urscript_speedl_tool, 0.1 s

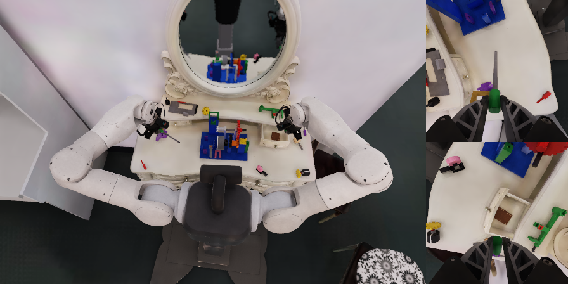R 354 1004 595, -1 97 23, -34 -22 92, 12. L -245 1012 601, 11 98 19, -33 21 -92, 15. Camera 1242, 1 88 47, 100 -1 0

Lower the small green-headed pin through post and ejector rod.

speedl(in_tool([0.034, -0.053, 0.002, 0.07, 0.18, 0.17]), a=5) # right
rq_move(255) # right
speedl(in_tool([0.000, 0.000, 0.000, 0.00, 0.00, 0.00]), a=5) # left
rq_move(255) # left
